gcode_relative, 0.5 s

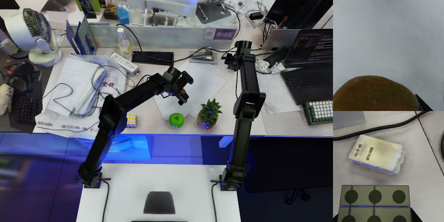R 655 -412 72, 64 -18 -75, -27 -96 1, 57. L 433 -93 61, 31 -45 -84, -81 -58 1, 66. Camera -111 -12 911, 46 -1 -89, 1 -100 2

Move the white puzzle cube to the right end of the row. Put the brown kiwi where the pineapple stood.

T1 G91 G1 X-0.6 Y-0.1 Z4.8 A0.0 B0.1 C0.0 S15.3
T2 G91 G1 X0.1 Y0.7 Z4.5 A0.0 B0.0 C0.0 S25.5
